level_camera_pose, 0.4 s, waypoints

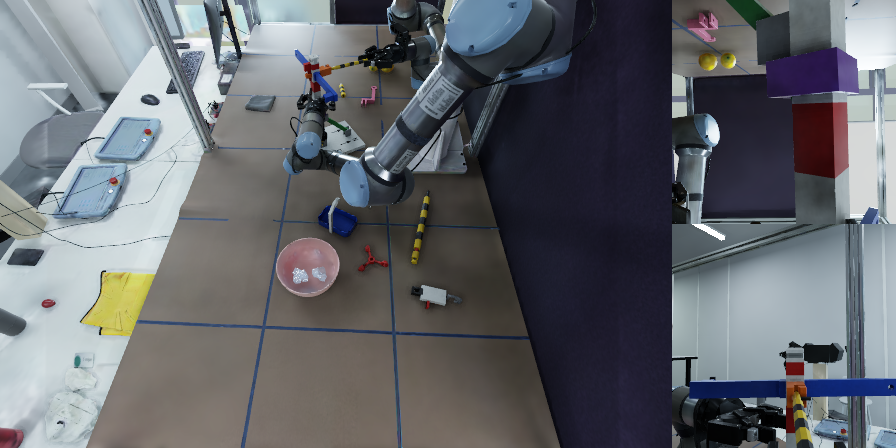R 95 676 1237, -88 -6 -47, -48 0 88, 40. L -74 730 1125, 9 0 100, -100 1 9, 57. Camera 1016, -1 82 58, 100 2 0
R524669559412494453452500588040 L481682531509500600400501509057

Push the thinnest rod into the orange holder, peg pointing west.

R523669559412494452452499588001 L481683531509500600400501509057
